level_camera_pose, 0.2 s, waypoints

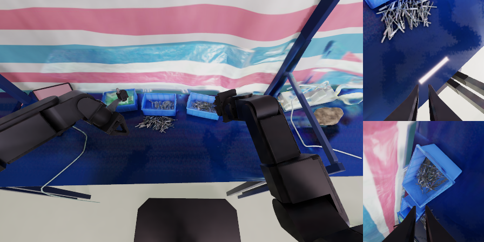R 130 508 364, -32 75 58, 24 66 -72, 13. L -199 496 245, 41 91 -5, 76 -38 -52, 14. Base. Camera 623, -1 87 50, 100 1 0
R532627341468575558524566428013 L450624311541591495576462448014 B500500500

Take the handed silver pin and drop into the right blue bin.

done
